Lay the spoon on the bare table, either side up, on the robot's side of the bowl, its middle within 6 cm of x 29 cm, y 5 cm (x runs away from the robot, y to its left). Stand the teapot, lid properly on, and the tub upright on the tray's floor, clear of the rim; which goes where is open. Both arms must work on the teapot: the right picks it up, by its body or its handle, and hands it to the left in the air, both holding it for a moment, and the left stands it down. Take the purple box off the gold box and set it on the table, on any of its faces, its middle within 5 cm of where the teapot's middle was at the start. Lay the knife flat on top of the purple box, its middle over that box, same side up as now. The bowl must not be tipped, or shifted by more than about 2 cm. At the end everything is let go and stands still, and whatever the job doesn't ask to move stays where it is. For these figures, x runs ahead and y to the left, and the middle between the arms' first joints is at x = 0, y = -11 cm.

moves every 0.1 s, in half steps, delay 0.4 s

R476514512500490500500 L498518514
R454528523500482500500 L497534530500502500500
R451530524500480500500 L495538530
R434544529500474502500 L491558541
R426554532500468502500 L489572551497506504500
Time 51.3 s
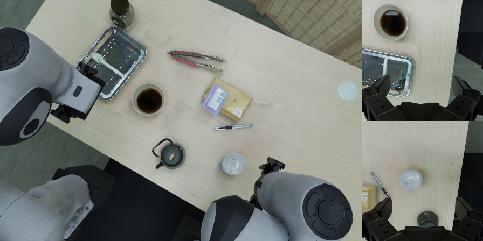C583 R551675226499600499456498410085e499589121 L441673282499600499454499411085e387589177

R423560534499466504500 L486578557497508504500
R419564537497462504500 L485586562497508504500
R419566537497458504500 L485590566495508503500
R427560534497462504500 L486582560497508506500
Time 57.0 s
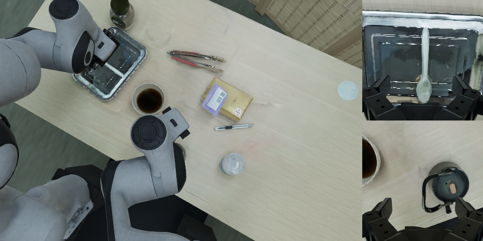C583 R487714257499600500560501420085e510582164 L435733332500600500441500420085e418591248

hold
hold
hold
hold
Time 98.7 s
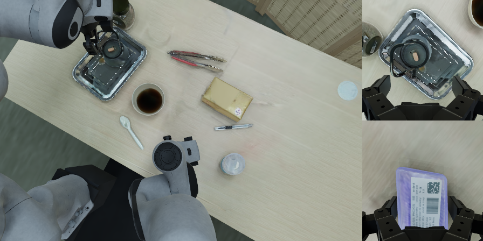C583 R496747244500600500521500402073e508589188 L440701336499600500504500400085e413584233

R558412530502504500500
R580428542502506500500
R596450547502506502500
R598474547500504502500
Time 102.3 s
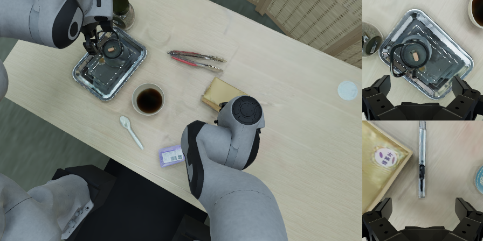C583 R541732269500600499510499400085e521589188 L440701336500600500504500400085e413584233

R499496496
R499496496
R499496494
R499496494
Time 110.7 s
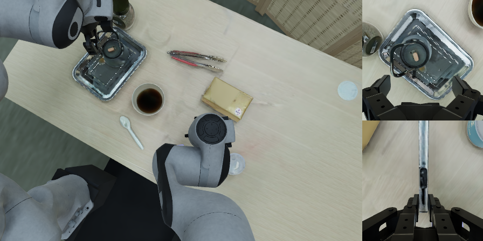C583 R517732259498600500510500400013e516585180 L440701336500600500504500400085e413584233

R416494457501496494490
R416496457
R420504460503496496490
R427510465
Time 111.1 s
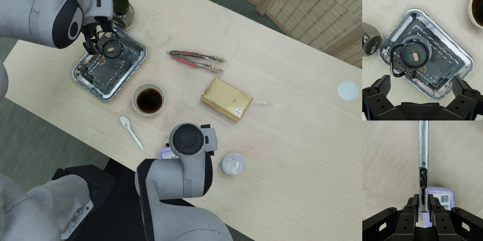C583 R504731253498600499512500401013e513584175 L440701336500600500504500400085e413584233

R438512473
R446514481504500499490
R467510492
R478518500
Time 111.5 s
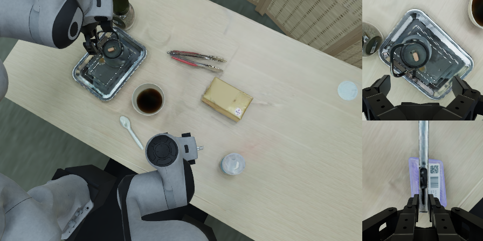C583 R491731246499600498515498401013e510583171 L440701336500600500504500400085e413584233

R485524504
R485530506
R483534505
R485538506
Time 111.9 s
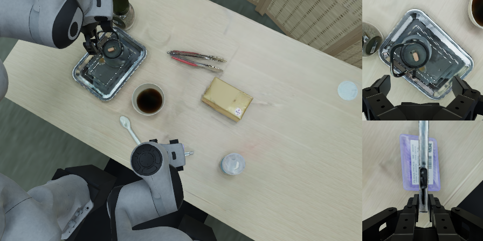C583 R484732241499600498517498402013e509583171 L440701336500600500504500400085e413584233

R485540508
R488540510
R488538510
R488532510
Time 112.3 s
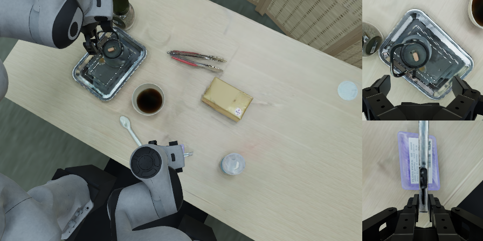C583 R483733241499600499517499401013e508583172 L440701336500600500504500400085e413584233

R490526512
R490520512
R489516514
R489516514
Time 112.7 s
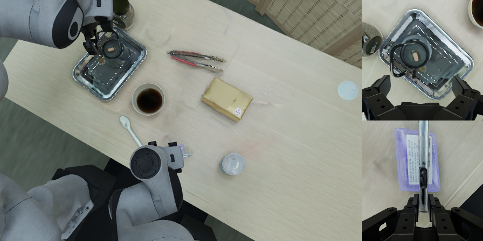C583 R483737240499600499517499401013e508584175 L440701336500600500504500400085e413584233

R489516514
R492516513
R492512511
R496508511
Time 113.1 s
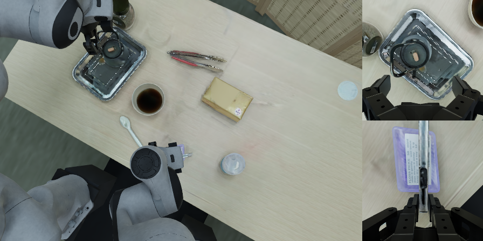C583 R483737240499600499517499401013e507585176 L440701336500600500504500400085e413584233

R498502510
R501498506
R502496502
R502496498
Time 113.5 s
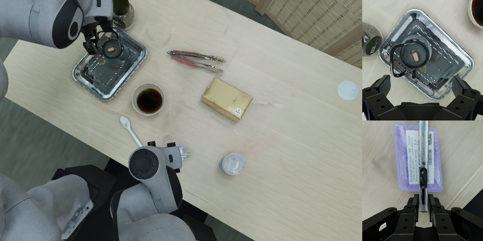C583 R482739241500600500516500401013e507585179 L440701336500600500504500400085e413584233

R503496496
R503496496
R503496496
R503496496
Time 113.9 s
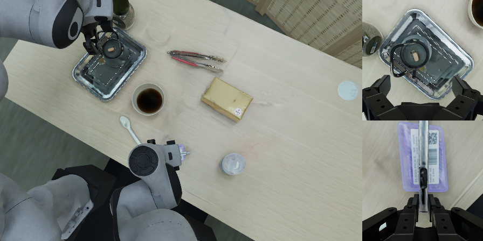C583 R481740242500600500515500401013e506586180 L440701336500600500504500400085e413584233

R503496496
R503496496
R503496496
R503496496
R503496496
R503496496
R503496496
R503496496
R503496496
R501496496
R501498496
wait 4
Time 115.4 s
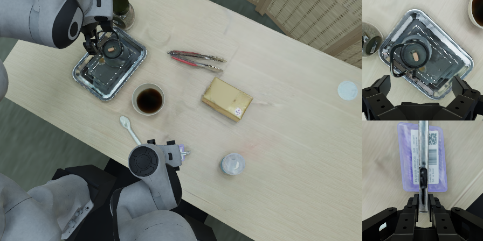C583 R482739242500600500516500401013e507586180 L440701336500600500504500400085e413584233

hold
R500500500500498500522 L521504481
R500500500500498500522 L545508461500498500500
R500500500500500500522 L543508461
R500500500500500500514 L555510448
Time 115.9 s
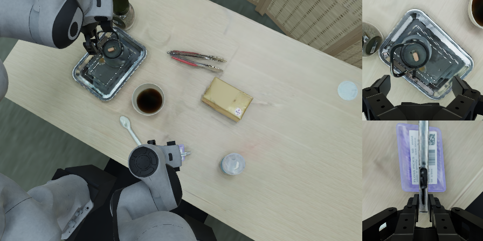C583 R482739242500600500516500401013e507586179 L440701336500600500504500400085e413584233

L558510443502496500500
L564510436
L547508449
R506482499 L547506447504496503500
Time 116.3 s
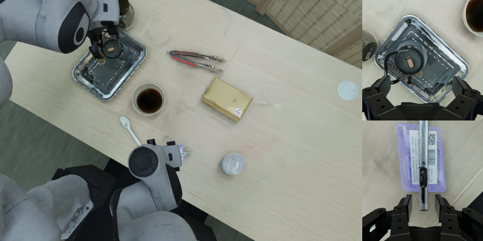C583 R482739242500600500516500401034e507586179 L445702332500600499504499400085e413584232

R513466496 L547508447503496505500
R519450495 L555510440503494505500
R543444487 L562510433503496505500
R566444479 L564512434504496503500
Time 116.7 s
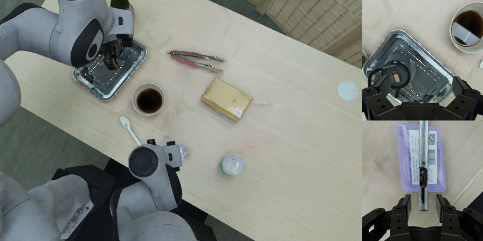C583 R482739242500600500516500401035e507585179 L455704324501600499505499400085e413583229

R584450470 L564512434
R573464474 L544508453
R574468472 L543508452503496505500
R574472470 L545508451503496505500
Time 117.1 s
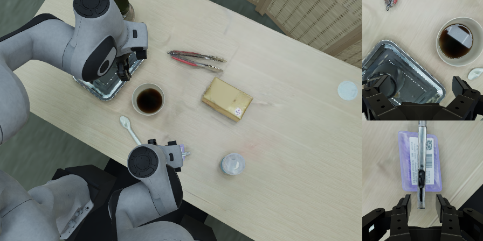C583 R484734241501600500516499401035e508584172 L464705316501600499507499400085e413583227

R583470467 L554508446503494505500
R567476475 L544508455
R571474474 L546508453
R575474474 L549510451
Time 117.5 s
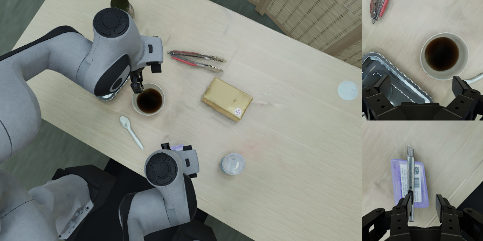C583 R495728237502600500516500401035e512581161 L472707307501600499508499400085e414583225

R584474470 L556512447504496503500
R571478475 L546510455
R575476474 L548512453
R580476473 L553514452502496502500
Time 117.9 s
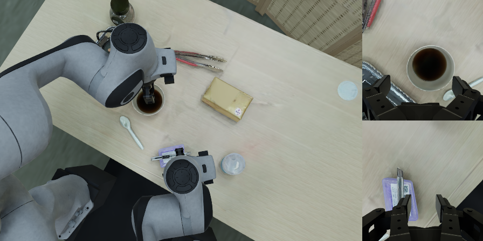C583 R506725233501600499515499401035e515581152 L481708300501600499510499401085e415582224

R590474471 L559516449502494502500
R575480476 L550516458502494502500
R577478476 L554520456502494502500
R579478475 L558524455502494502500
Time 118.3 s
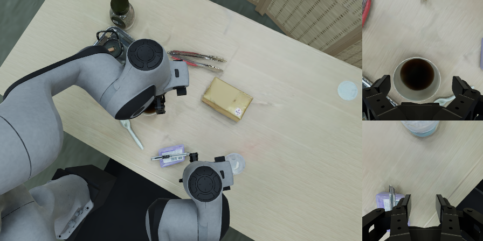C583 R516722229500600499515499401035e516581144 L488709292501600499511499401085e416582222

R590478471 L565528450502494502500
R575482476 L557530461
R577480475 L562532460
R580480473 L566532458499496504500
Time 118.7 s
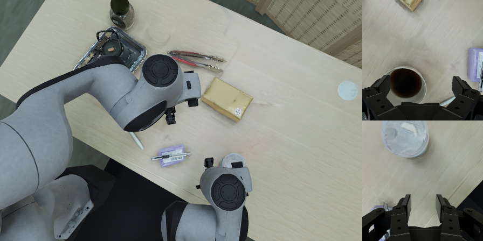C583 R528719226500600499515499401035e516582137 L496709284501600500513500401085e418583221

R588478470 L575530454499494504500
R575482476 L567526465499494504500
R579480477 L573526464499494504500
R585478478 L575528462500494502500
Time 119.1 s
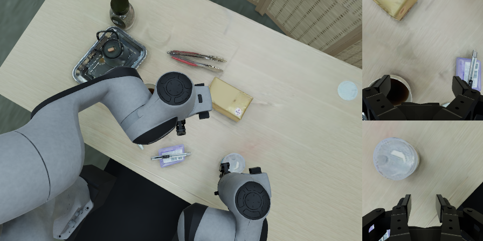C583 R539717222500600499515499401035e515583131 L503710276501600500514500401085e420583221

R595474476 L582530457500494502500
R582476481 L571528465
R587476480 L573530462
R591476479 L576530458501496504500
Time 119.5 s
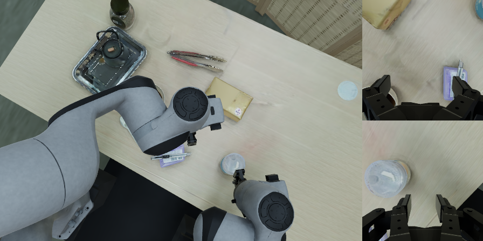C583 R549715218499600500515500401035e514584128 L510712269501600500516500401085e424584221

R600474474 L583532453501494504500
R585480478 L571530463501496504500
R589480477 L573530462
R593482475 L575530462501496504500
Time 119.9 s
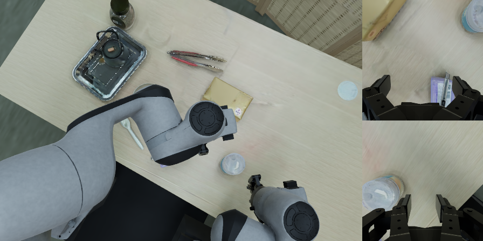C583 R560712214499600500515500401035e513585127 L518713262501600500517499401085e428585221

R604484473 L580532457503496505500
R593488477494498497500 L569530465503496505500
R597492476494498497500e533488542 L571530461503496507500
R597494476492498499500e537486547 L569530463503496507500
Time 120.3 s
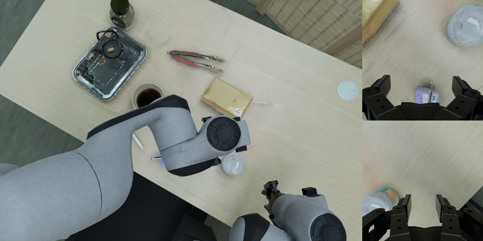C583 R570709210499600502515502401035e513585126 L527715254502600499518499402085e433587221

R595496476492498499500 L567530465503496507500
R591496479494496501500 L562528468503498507500
R573498488492496499500 L550528478503498507500
R564500491492496499500 L543526485503498507500
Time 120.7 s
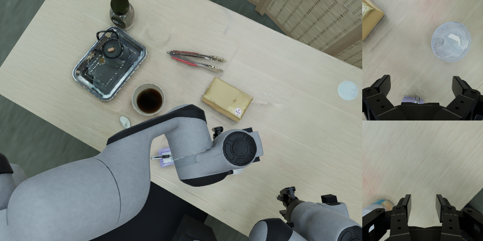C583 R581706207500600503515503401035e514585126 L535716246502600499520498402085e438589221

R556502493492496499500 L538524490503498507500
R552502495494496499500 L534522492503498507500
R550502494494498501500 L532522491503498507500
R548502494 L530522493503498507500
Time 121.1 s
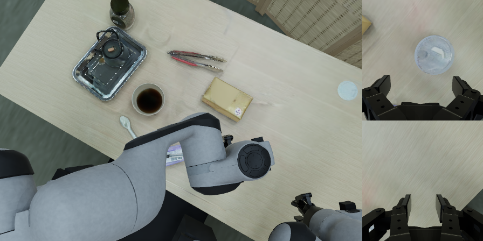C583 R590705203500600503515503401035e516584128 L542717240502600499521498402085e443591221

R545500495 L528522492505498507500
R543500497 L528522492505498507500
R541502499 L528522492505498507500
R536502500 L525522496503498507500
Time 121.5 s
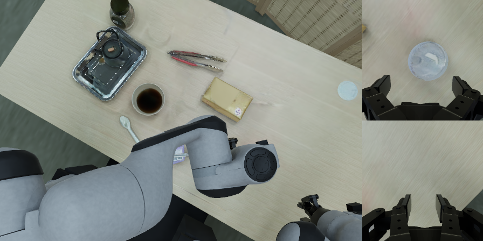C583 R594704202500600502515502401035e518584130 L545718238502600498521498402085e445592221

R530504503 L520522499503500507500
R526504504 L515522505503500505500
R523506506 L513520504503500505500
R521506506 L513520504503500505500
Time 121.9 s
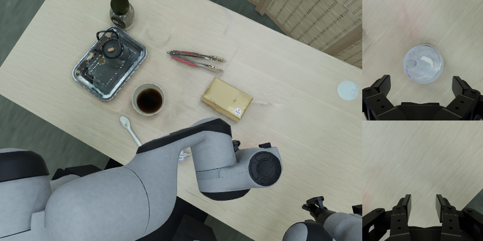C583 R597704201500600501515501401035e519584131 L547718236502600498521498402085e447593221

R522504504 L513518504503500505500
R520506503 L513518504503498505500
R513506504 L512514502
R508506503 L508508501
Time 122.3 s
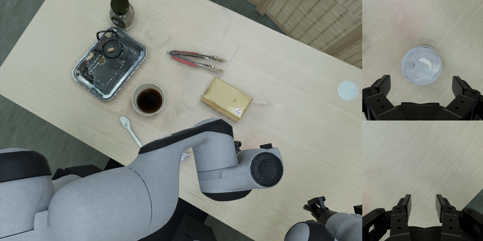C583 R598704200501600501515501401035e519583132 L548719236502600498521498402085e447594221

R502504502
L497496504
R496498499 L495494505
R496496499 L495494503
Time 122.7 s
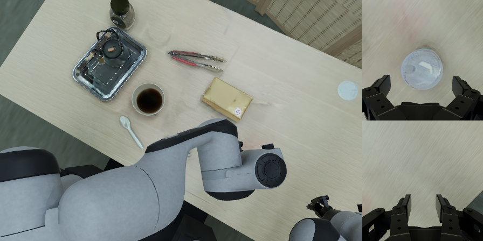C583 R600704201500600500516500401035e521583135 L549721236500600499522499402085e450595221

R496496499 L494494501
R496496499 L494494499
R496496499 L494494499
R496496499 L494494499
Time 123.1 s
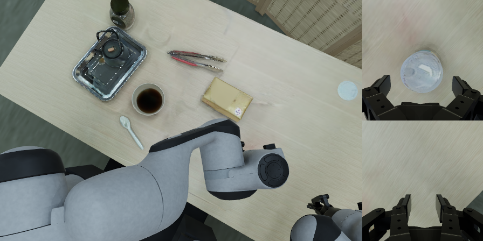C583 R601705201500600498516498401035e522582137 L550722237500600500522500402085e451596221

R496496499 L494494499
R496496499 L494494499
R496496499 L494494499
R494498499 L494496499
R494500497 L494498499
R494502497 L494502499
R494504497 L494502499
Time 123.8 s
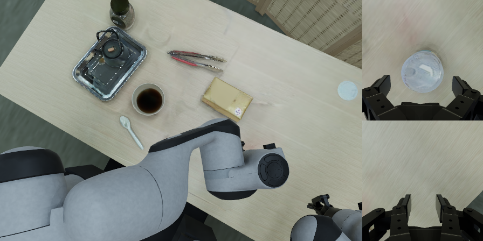C583 R601704201500600499516499401035e522582136 L550721237500600500522500402085e451596221

R496502497 L496502499
hold
hold
hold
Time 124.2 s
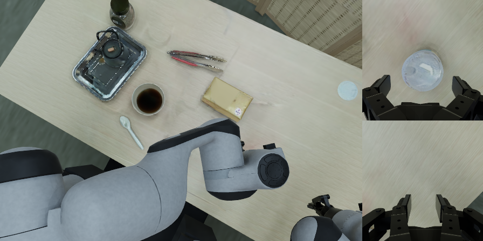C583 R601704201500600500516500401035e521583135 L550721237500600500522500402085e450596221

hold
L502522498
L503540496
L503548496
L507556497
L510556500
L514554500
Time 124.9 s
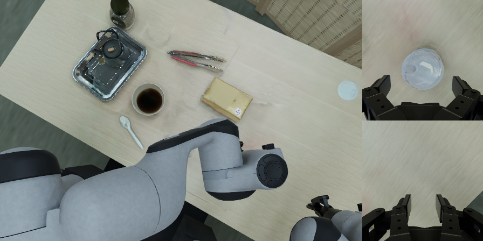C583 R600704201500600500516500401035e521583135 L549721237499600500522500402085e450596221

L516546501
L516540501
L516538503
L518536503
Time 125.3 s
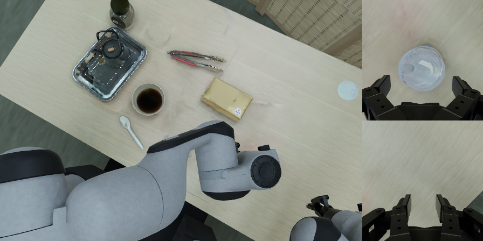C583 R600704201500600500516500401035e521583135 L548726236500600500522500402085e451596221

L516538503
L516540503
L516534501
L516530501
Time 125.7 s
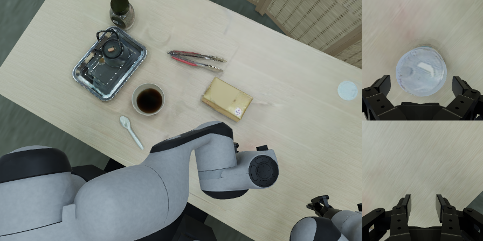C583 R600704201500600500516500401035e521583135 L547729236500600500522500402085e453598222

L516524501
L518520503
L518520503
L518520503
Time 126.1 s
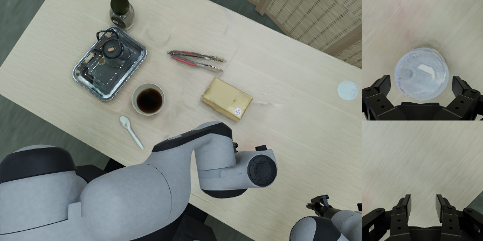C583 R600704201500600500516500401035e521583135 L547732236500600500522500402085e454599222

L516518503
L516514503
L514508502
L510502502
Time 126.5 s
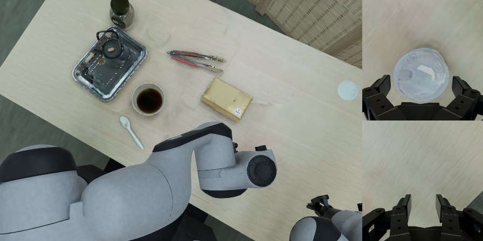C583 R600704201500600500516500401035e521583135 L548732236500600500522500402085e455599222

L504498501
L500496500
L496496499
L494496499
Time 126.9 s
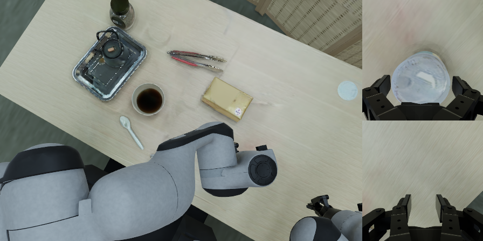C583 R600704201500600500516500401035e521583135 L549735236500600500522500402085e457601223

L494496499
L494496499
L494496499
L494496499
L494496499
L494496499
L494496499
L496496499
L496496499
L496496499
L496496499
L496496499500500500460
L496496499500500500460
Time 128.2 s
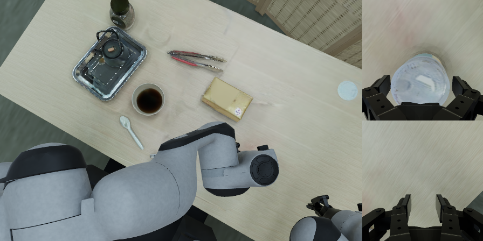C583 R600704201500600500516500401035e521583135 L550735236500600500522500402085e457601223

L496498499500500500460
L496502499500500500460
L496504499500500500460
L500502500500500500460
hold
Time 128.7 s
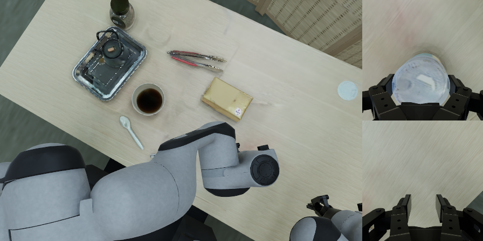C583 R600704201500600500516500401035e521583135 L550734236500600500522500402071e457601223

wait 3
L493474507
L486448512
L463438528500498500490
L440434541
L423440550498496500490
L430456541
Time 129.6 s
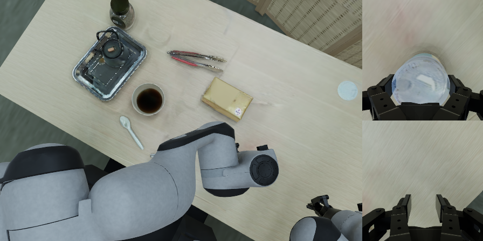C583 R600704201500600500516500401035e521583135 L549734236500600500522500402071e456600222

L428464541496498499490
L428470541496498499490
L424470542494498499490
L437474534494498499490
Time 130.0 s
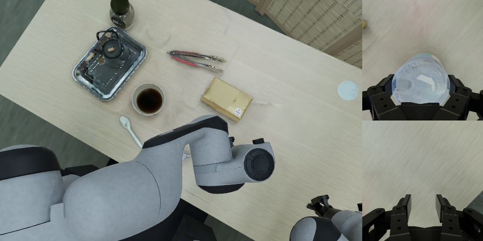C583 R600704201500600500516500401035e521583135 L543726242500600502525502403071e449595222

L437472536494498497490
L435472538494496497490
L428472543494496497490
L439474534494498497490
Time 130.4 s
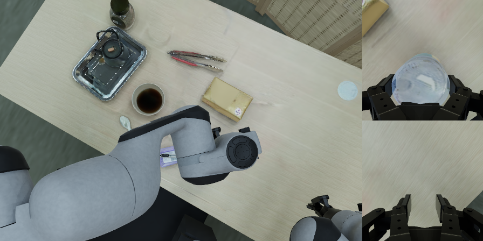C583 R600704201500600500516500401035e521583135 L533722249498600503527503404071e441591222

L437474536495496495490
L435474538495496495490
L430474543495496495490
L443478535495498495490
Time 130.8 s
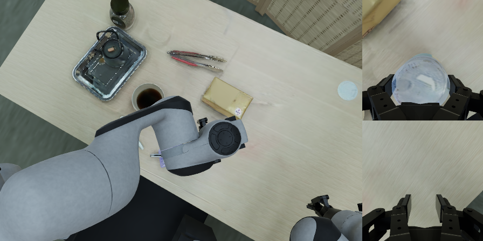C583 R600704201500600500516500401035e521583135 L523719256498600503530503405071e434587222

L441478539495496495490
L439478538495496495490
L432478543495496495490
L443480535495498495490
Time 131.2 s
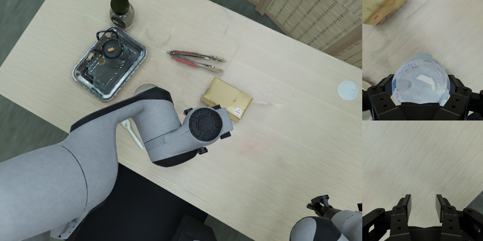C583 R600704201500600500516500401035e521583135 L513717263498600502533503405071e428585221

L439480538495496495490
L436480540495496495490
L430480545495496495490
L443482537495496495490
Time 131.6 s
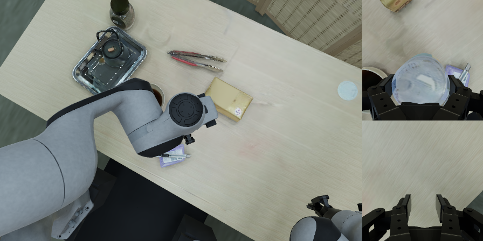C583 R600704201500600500516500401035e521583135 L503715270498600502535503407071e422583220

L439482538497496495490
L438482540497496495490
L432482545496496497490
L441484539
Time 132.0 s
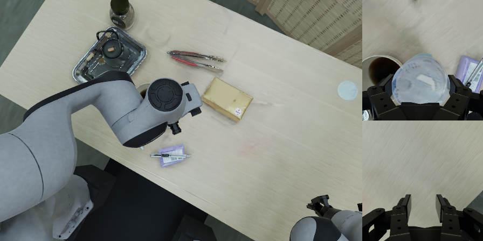C583 R600704201500600500516500401035e521583135 L493713277498600502539502408071e417582220

L438484542496498497490
L435486546498498498490
L429486551498498498490
L438488542
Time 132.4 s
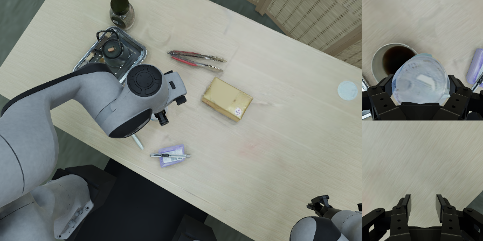C583 R600704201500600500516500401035e521583135 L483712284499600501542501409071e413582219

L435488546500498498490
L433490548
L426490554500498498490
L437490546
